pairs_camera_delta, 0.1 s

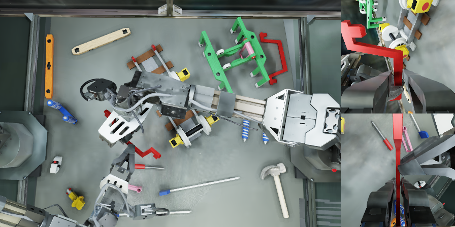R -119 65 691, -29 52 80, -57 58 -58, 7. L -101 93 681, 34 -72 60, -30 52 80, 12. Camera 845, 1 -13 -99

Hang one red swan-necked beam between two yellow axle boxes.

R: position x=+0 y=+0 z=+0 rotation rx=+0.1 ry=+0.1 rz=+0.1 grip=-7 | L: grip=+14
